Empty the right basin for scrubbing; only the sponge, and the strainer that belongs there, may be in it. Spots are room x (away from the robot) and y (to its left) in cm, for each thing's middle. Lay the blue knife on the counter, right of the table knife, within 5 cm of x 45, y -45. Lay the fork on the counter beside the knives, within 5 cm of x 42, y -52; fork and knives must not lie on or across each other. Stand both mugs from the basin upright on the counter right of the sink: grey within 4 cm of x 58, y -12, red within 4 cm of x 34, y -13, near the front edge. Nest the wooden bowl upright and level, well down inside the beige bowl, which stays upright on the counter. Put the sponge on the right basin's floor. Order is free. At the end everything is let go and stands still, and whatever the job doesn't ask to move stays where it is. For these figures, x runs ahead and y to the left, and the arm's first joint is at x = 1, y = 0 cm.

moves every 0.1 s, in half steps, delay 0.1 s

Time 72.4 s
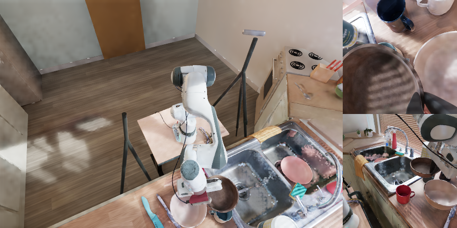C550 R532744318527596502404527492009e525646431

R388492453502488504492
R388490453502490504492
R388492453500490503492
R394490455500490503492
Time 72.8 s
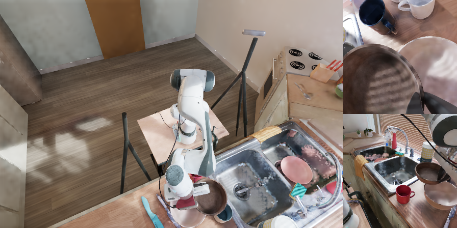C550 R519745315527596503404527490009e524647427

R417488460500490503492
R429488464502490501492
R441486466502490501492
R444486468500490500492
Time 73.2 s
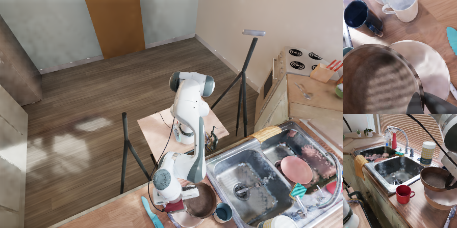C550 R508746312525597503404526489009e523649422

R446484469500492500492
R452484471500492500492
R458484473500492500492
R462484474501492498492
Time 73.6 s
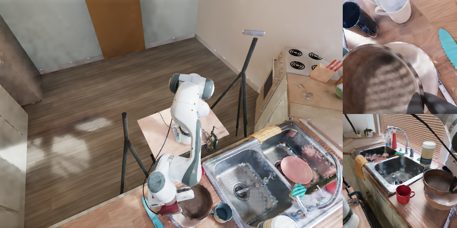C550 R503746311525597503404525488009e522650419

R465484476501492498492
R465484476500492497492
R465484476500494497492
R471484476500494497492
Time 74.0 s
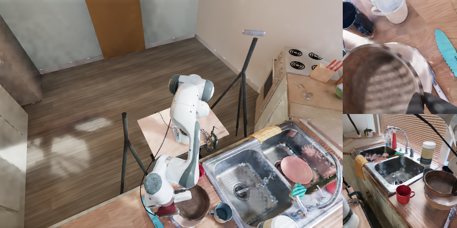C550 R500747310524597504404525488009e522650417

R477484478500494497492
R484484478500494497492
R486482479500494497492
R487482480500494497492
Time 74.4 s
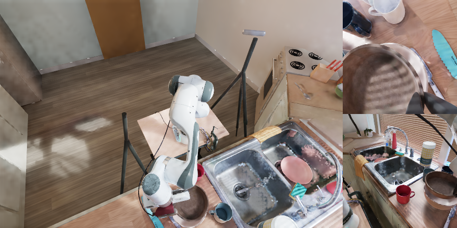C550 R498747310524597504404524488009e521651416

R487482480500494497492
R487482478497494498492
R491484478
R496488482
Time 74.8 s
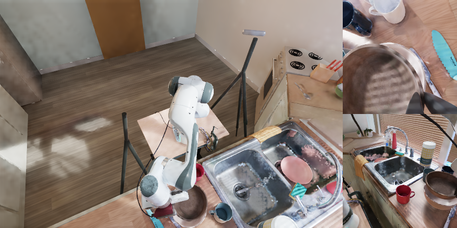C550 R496746309525597505404525486009e521651415

R502492491
R504496498
R504498501
R502500504
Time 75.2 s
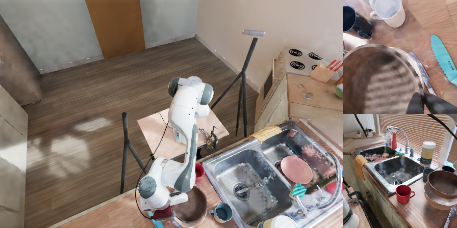C550 R496745307525597504405526484009e521652413

R502500504
R499500504
R502500504
R502500504
R502500504
R502500504
R502500504
R502500504
R502500504
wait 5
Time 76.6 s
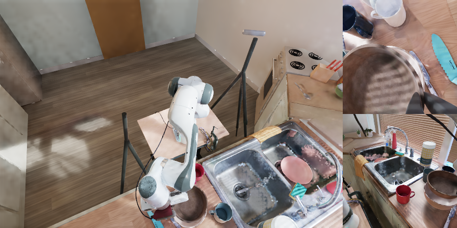C550 R496745307525597504405526484009e521652414

hold
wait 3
R500522497504500498492
R501538496506500495492
R501550496508500493492
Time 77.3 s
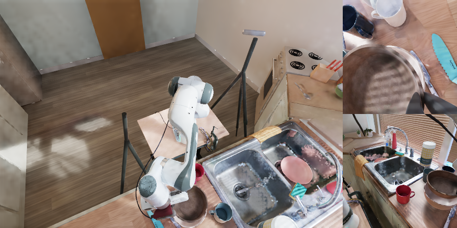C550 R497745308526596504405526485009e521652414

R496544492508500496492
R492544491506498499492
R490536490
R491532488
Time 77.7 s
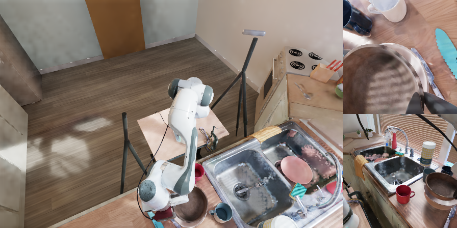C550 R498751308528596507405529486009e521653411

R492528491
R493528492
R493528492501498498492
R493530492
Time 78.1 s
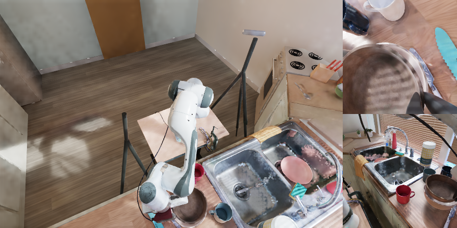C550 R497754308528596507405528486009e520654410

R493526492
R493520492
R493516492
R493510492
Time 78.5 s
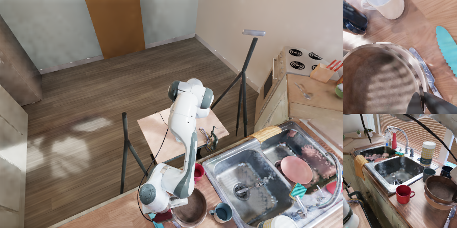C550 R497756308528596508405529487009e520654409

R493510492
R492508494
R493506492
R496502492
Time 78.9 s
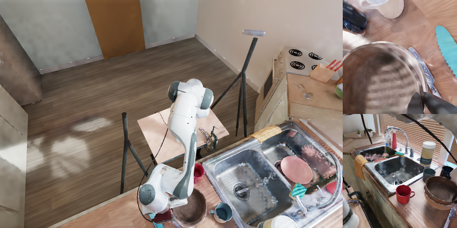C550 R497758308528596508405529486009e520655408

R498498493
R499496494
R500496497
hold
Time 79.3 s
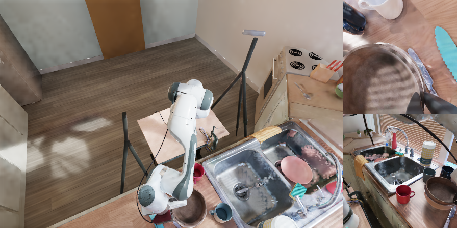C550 R496758307528596508405529486009e520655407

hold
R502500504
R502500504
R502500504
R502500504
R502500504
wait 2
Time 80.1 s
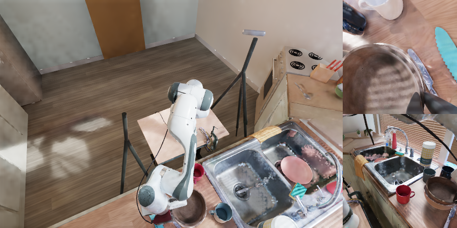C550 R496758307528596508405529486009e520655407

hold
hold
R500498500500500500522
R500498500500500500522
R500500500500500500516
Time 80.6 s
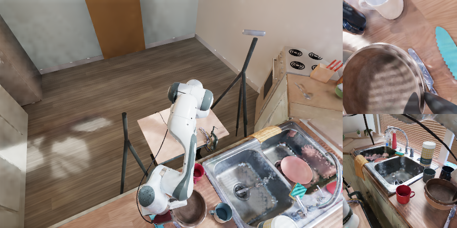C550 R497758307528596508405529485022e520655407

hold
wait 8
R490468500
R480434497
R504420508497492500500
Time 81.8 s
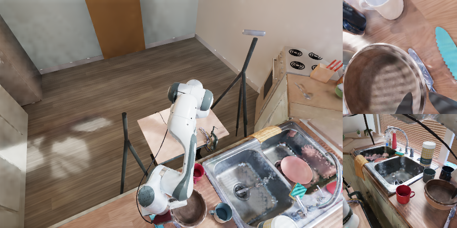C550 R496757307529595509406530486030e520655408

R529416522494484501500
R549428534492478501500
R570452547492472504500
R580476557491470506500
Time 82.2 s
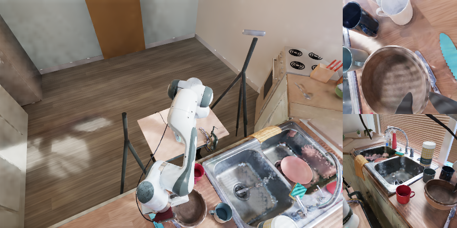C550 R500746307531595507407532480030e520653412

R585494566492468507500
R564500555491474508500
R560504553490474510500
R562504551488472509500
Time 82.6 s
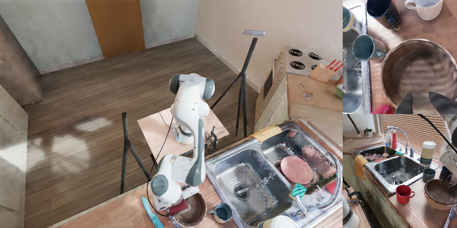C550 R513744314531595509411532468030e523649420

R569504554487470508500
R554502545488476509500
R557502548487476510500
R560500547486474509500
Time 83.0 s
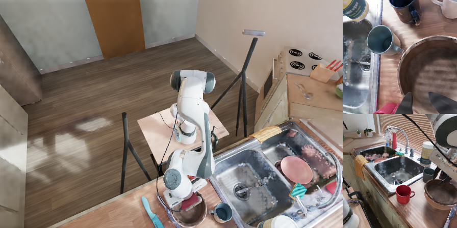C550 R523745319530595510415531457030e524647426

R569502552486470509500
R555500544487474508500
R556502545487474508500
R558504546486472509500
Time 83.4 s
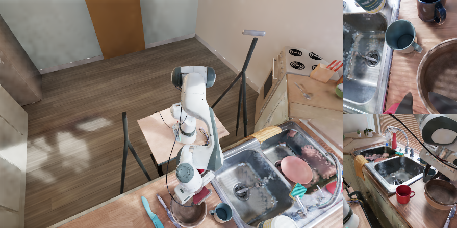C550 R535746325529595510422529445030e525646433

R568506549486470509500
R554504541487476508500
R556510539487474508500
R557516538484472508500
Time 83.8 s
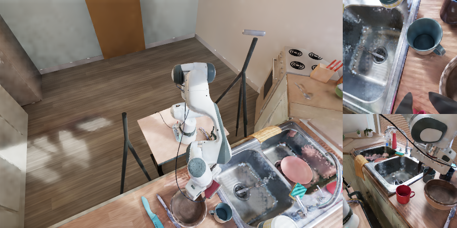C550 R545747330528596510428528437030e526645438

R566524539484468508500
R553520532485474506500
R554526531485474506500
R555532526485472506500
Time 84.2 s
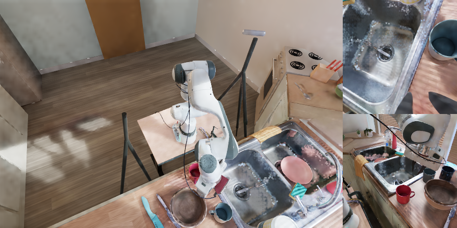C550 R555751335526596510436525427030e527645440

R564538528484470505500
R552532524486474505500
R554538521488474503500
R554546515486474502500
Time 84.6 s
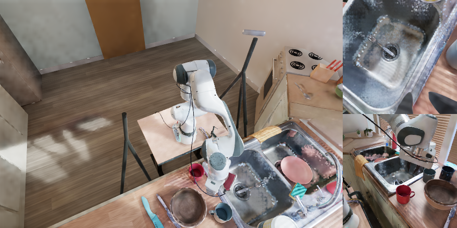C550 R564756339523597509445521419030e528645441

R562556511486470502500
R552550507489476502500
R558554506490476500500
R562558504490474500500
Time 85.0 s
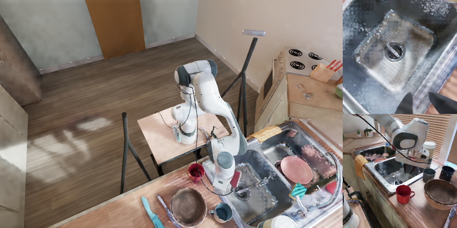C550 R572763341521597508455517412030e530645439

R569564504488472499500
R558552506491476498500
R561556506491476498500
R564556505490474497500
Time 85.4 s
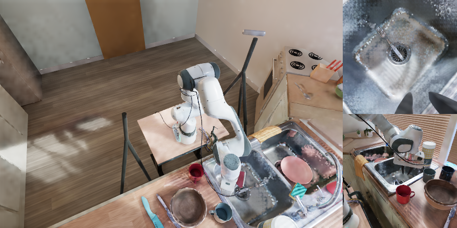C550 R580771343520598508465515407030e533646433

R571562506488472499500
R558552506490476500500
R561554508490476500500
R564556505491474498500
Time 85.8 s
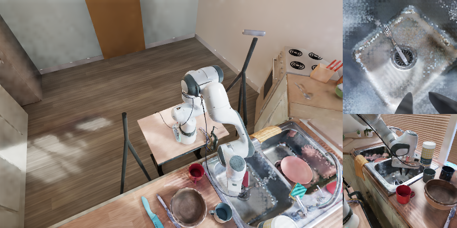C550 R588780345519598507476512404030e537647427

R572560504490472497500
R562548501491476498500
R566552499491476498500
R571554498490474497500
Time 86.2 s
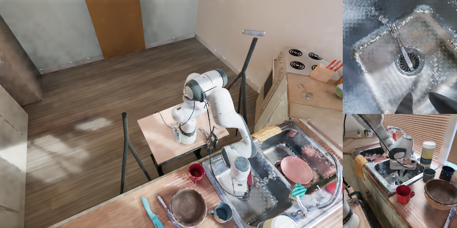C550 R596788347518598507487510401030e541650421

R577560498488470499500
R567550498491476498500
R568552499491474498500
R570556497490472500500
